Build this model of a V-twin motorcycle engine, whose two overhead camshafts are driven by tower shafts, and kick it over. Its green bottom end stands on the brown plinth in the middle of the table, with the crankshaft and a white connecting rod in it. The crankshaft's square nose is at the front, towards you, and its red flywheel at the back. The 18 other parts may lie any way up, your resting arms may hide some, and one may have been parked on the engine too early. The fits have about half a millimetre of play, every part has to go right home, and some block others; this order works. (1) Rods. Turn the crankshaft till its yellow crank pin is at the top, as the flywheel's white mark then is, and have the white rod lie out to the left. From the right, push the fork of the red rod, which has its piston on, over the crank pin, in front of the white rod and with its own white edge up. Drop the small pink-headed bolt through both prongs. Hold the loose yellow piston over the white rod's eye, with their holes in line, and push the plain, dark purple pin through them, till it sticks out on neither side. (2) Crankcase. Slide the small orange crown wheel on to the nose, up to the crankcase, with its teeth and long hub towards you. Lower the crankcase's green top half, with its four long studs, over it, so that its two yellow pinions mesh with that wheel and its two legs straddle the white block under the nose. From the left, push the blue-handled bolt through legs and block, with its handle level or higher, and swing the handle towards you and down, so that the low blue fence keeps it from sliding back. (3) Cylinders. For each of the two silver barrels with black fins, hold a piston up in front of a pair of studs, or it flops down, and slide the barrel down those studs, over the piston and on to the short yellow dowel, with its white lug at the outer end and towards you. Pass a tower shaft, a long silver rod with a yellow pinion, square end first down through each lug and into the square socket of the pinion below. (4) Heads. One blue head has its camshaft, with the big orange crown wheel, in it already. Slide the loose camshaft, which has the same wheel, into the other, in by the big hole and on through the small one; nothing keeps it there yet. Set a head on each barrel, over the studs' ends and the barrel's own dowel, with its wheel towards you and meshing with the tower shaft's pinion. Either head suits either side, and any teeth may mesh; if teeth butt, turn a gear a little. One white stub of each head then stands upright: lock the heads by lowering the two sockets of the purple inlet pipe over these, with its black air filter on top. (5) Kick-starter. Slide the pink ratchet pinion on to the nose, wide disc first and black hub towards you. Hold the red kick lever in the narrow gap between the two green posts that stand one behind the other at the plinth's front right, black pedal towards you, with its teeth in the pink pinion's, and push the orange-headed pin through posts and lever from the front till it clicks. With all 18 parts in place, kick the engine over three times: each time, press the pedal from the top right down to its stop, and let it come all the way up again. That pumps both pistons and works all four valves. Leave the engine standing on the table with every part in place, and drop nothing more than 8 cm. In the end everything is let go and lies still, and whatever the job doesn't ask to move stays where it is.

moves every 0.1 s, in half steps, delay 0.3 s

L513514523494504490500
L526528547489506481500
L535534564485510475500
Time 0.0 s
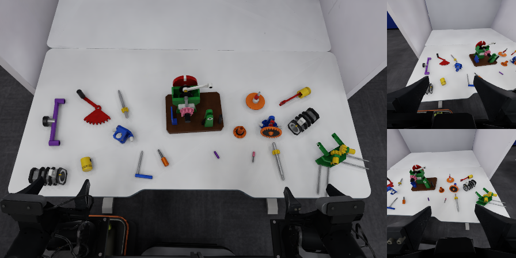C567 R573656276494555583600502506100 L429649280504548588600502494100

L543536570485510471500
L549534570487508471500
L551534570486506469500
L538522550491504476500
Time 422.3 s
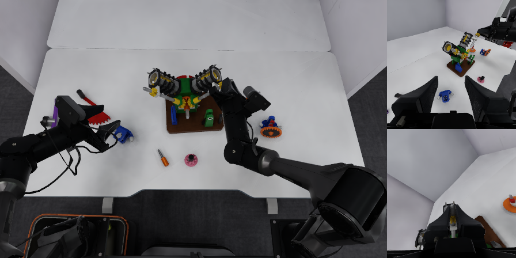C567 R528655353494516599571570493010 L449654325559549564574500433059

R474522495492490498491
R472524495492490498491
R472524495492490500491
R474522495494490500491
R474522495492490498491
R476522495494492498491
R478518495494492498491
R482516497494492498491
R484514497496492498491
R486512497496494500491
R490510498496494500491
R492506498
R494504498498496500491
R496502500
R498500500498496500491
R500498500500496500491
R502496500
R502496498504492500491
R502496498504488500491
R502494496506484500491
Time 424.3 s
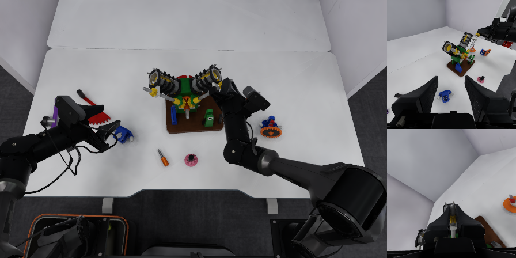C567 R528655353494516599571570493010 L449654325559549564574500433059

R504494494506482498491
R504494494506482498491
R504494494506482498491
R502494494506484498491
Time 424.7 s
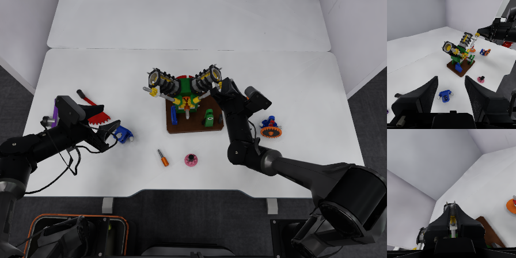C567 R528655353488513598571571499010 L449654325559549564574500433059

R500496494506486500491
R502496492504490500491
R502496492502494500491
R502496492
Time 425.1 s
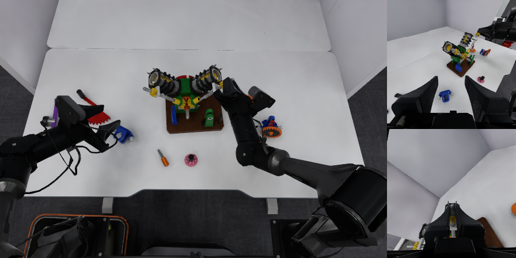C567 R529654353480510597571570507010 L449654325559549564574500433059

R504496494
R504496494
R502496494
R502496494
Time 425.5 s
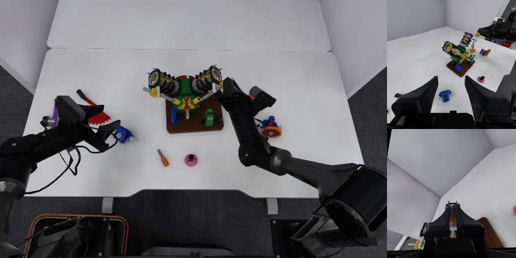C567 R529654353478510597571570509010 L449654325559549564574500433059

R502496494
R506496496
R508494498
R508492500
R508492500
R508492500
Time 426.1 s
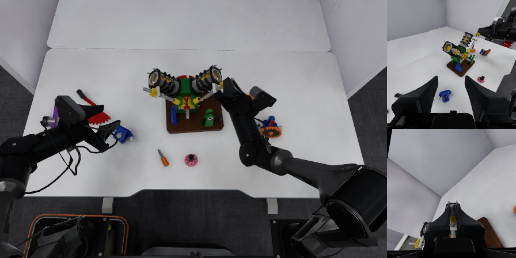C567 R529654353478510597571570509010 L449654325559549564574500433059

R506494500
R506494500
R506494498
R506494498
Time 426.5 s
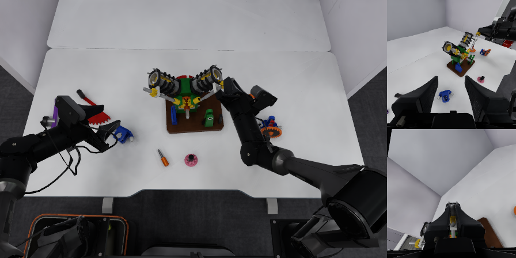C567 R529654353477510597571570509010 L449654325559549564574500433059

R506494500
R504496500
R502496500
hold
hold
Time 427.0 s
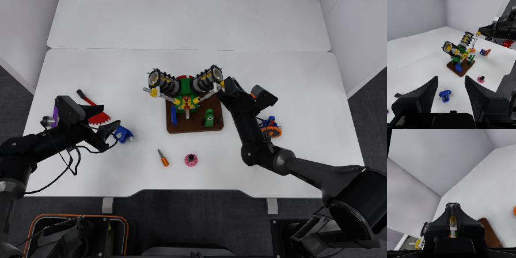C567 R530653353477510597571570509010 L449654325559549564574500433059

R500500498504502500491
R498500496506504500491
R496502496508506500491
R494506496508508500491
R492506496506508500491
R490508496506506500491
R490508498
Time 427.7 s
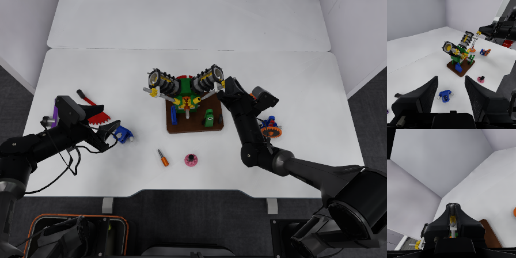C567 R530653353480507598571570510010 L449654325559549564574500433059

R490508500
R492508500
R492508500
R494506500
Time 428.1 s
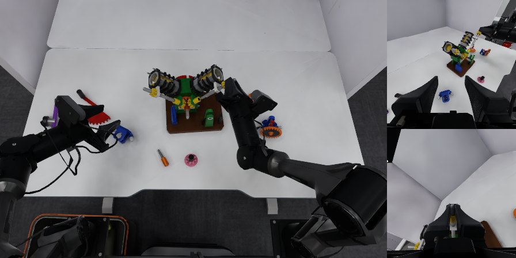C567 R530653352482504598571570510010 L449654325559549564574500433059

R494504500
R496504500
R496502500
R498502502
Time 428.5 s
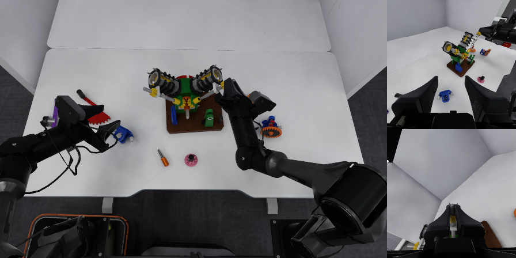C567 R529653352483503598571569510010 L449654325559549564574500433059

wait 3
R498502502500502502491
R496502502
R496502500
R498500500
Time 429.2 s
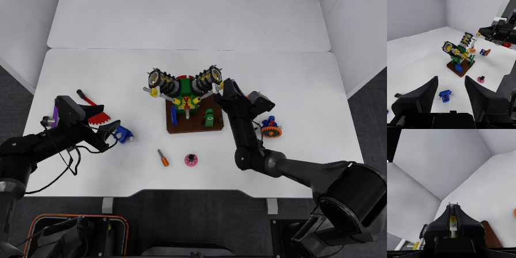C567 R529654352483504598571570510010 L449654325559549564574500433059

R498500500
R496504500
R494506500
R492506500
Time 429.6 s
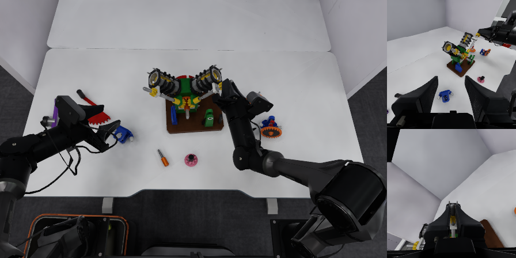C567 R528655352483504598571570509010 L449654325559549564574500433059

R490508500
R492508500
R492506500
R494506500
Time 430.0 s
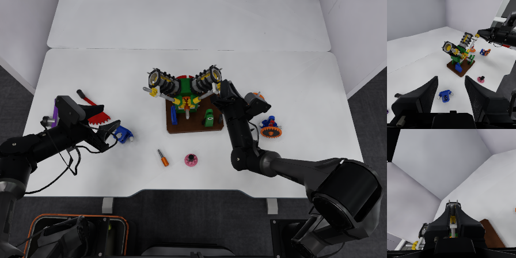C567 R527656352483504598571570509010 L449654325559549564574500433059

R496504500
R498502500
R498502500
hold
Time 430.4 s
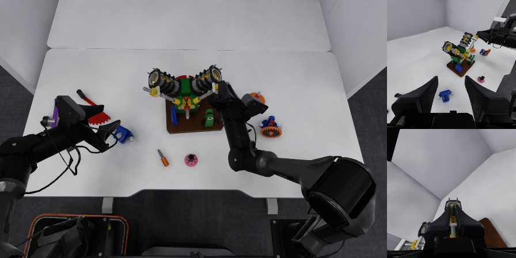C567 R525657352483504598571570509010 L449654325559549564574500433059

hold
hold
hold
R498502500500500502514
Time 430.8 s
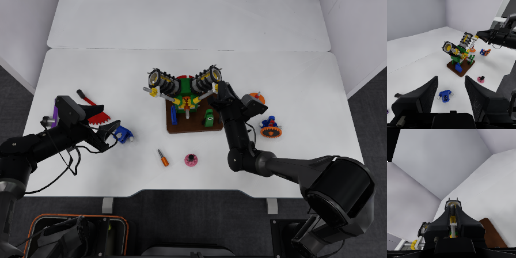C567 R525657352483503599571570509010 L449654325559549564574500433059

R498502500498500502508
hold
hold
hold
hold
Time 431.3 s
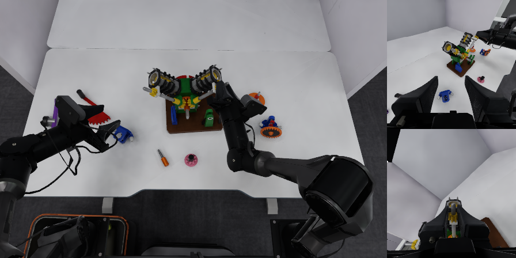C567 R525657352483503599570570510018 L449654325559549564574500433059

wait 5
R503500480500500498521
R506500462500500500521
R500510452496494498510
R496516456494490496500
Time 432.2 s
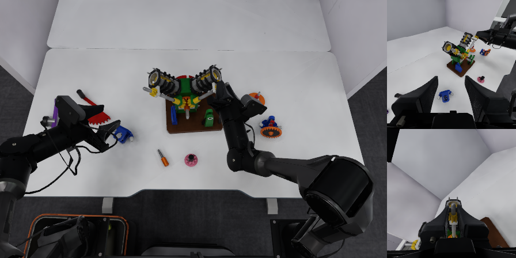C567 R525658352483504599570571509028 L449654325559549564574500433059

R480532463486480493500
R464552468477470487500
R455566472473464483500
R457570474471464481500
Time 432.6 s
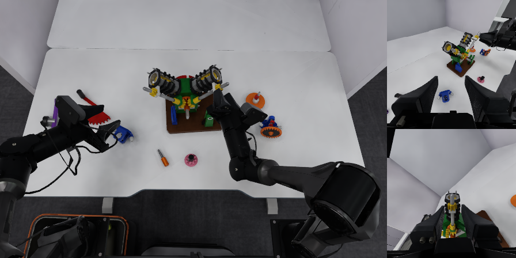C567 R524661345479510597571570508038 L449654325559549564574500433059

R480572491469472479500
R498574506465476476500
R527558529471486477506
R548540544477494479506
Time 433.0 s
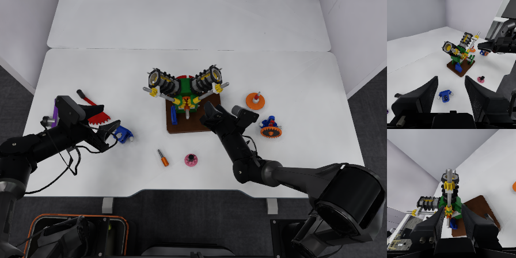C567 R517673340462530588576564510038 L449654325559549564574500433059

R561530551481500481500
R544520538487502487500
R550518532487500487500
R561516529485500485500
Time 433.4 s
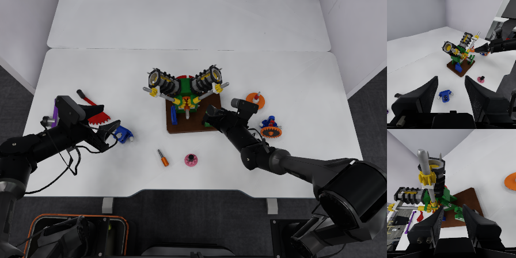C567 R524681345463549579583556504043 L449654325559549564574500433059

R576518534483500481500
R559510527487500485500
R563510517489500483500
R572512509487502479500
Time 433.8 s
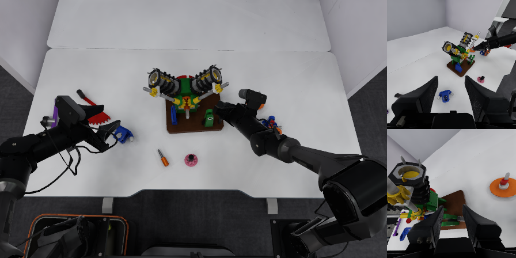C567 R533685350468560574588548499043 L449654325559549564574500433059

R580512504487504477500
R584510496483502473500
R584510488481500471500
R568508489485498475500
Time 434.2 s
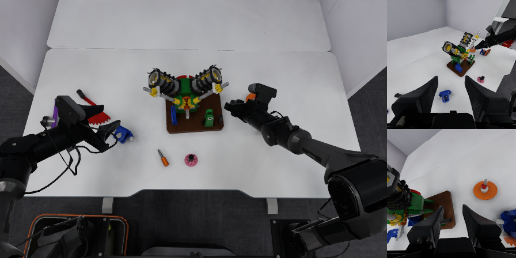C567 R545688351476570567592538493043 L449654325559549564574500433059

R567512485483500475500
R569514483481502477500
R565512485483504479500
R558514489485504481500
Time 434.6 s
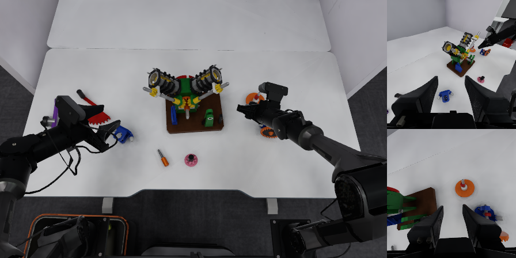C567 R556691348487581558597523491043 L449654325559549564574500433059

R550514496487504483500
R544514500489506485500
R538518500491506488500
R532518498492506490500
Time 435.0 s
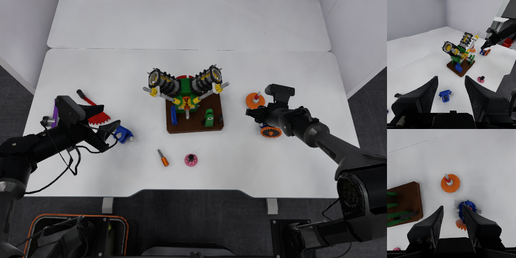C567 R566694345497587549599510487043 L449654325559549564574500433059

R526514501494504492500
R518510503496504494500
R514512503498502496500
R514514503496504496500
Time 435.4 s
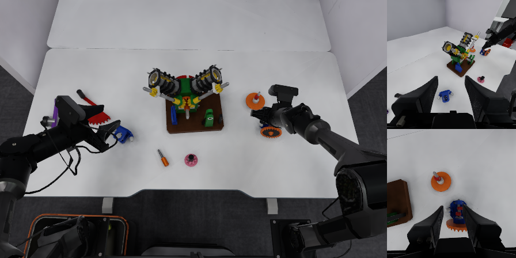C567 R571696344504590544599504484043 L449654325559549564574500433059

R516516503496504496500
R516516501496504494500
R512512503
R508506504
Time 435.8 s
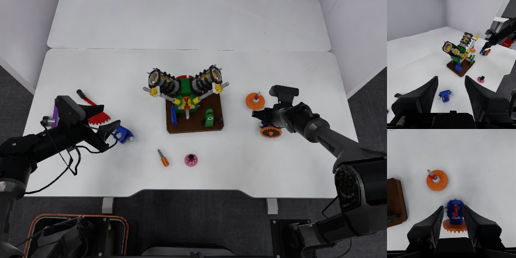C567 R572698343506591541599501483043 L449654325559549564574500433059

R504504506
R502502506
R502502506
R502502506
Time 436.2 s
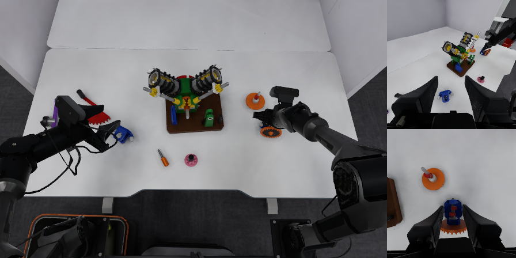C567 R573699343508591540598499483043 L449654325559549564574500433059

R502502506
R500500504
R500500504
hold
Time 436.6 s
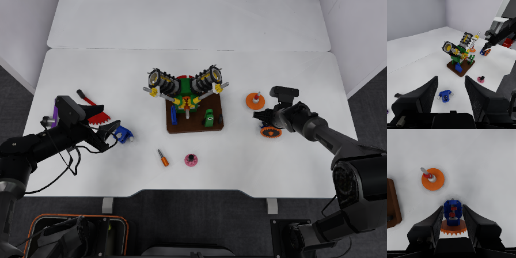C567 R574699343509591539598498482043 L449654325559549564574500433059

hold
R500510508
R501518512
R501522514
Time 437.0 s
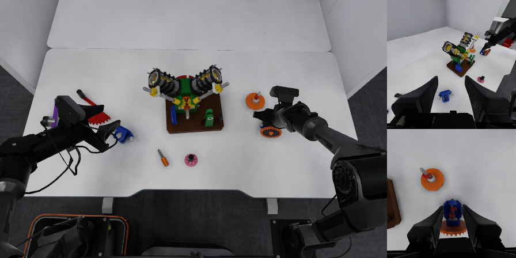C567 R574699343509591539598498482043 L449654325559549564574500433059

R500516510
R500512508
R500512508
R500512508
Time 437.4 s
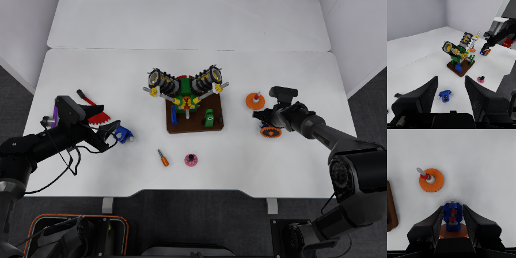C567 R574703345509591540598498482043 L449654325559549564574500433059

R500514508
R500514508
R500510506
R500504504
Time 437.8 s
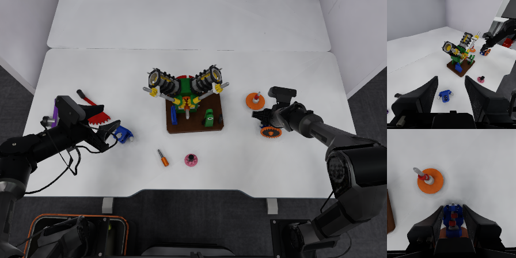C567 R574705346509591540598498482043 L449654325559549564574500433059

hold
hold
hold
R498500500500500502460
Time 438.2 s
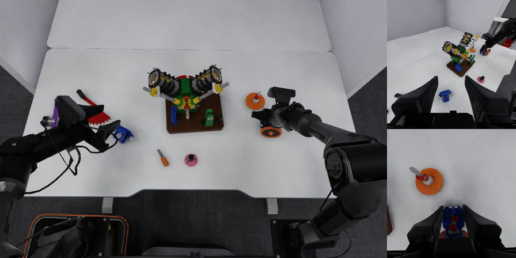C567 R574706347509591540598498482043 L449654325559549564574500433059

R500500500500500502460
R500500500500500502472
R498500500500500502481
R498500500500500502481
R498500498500500502481
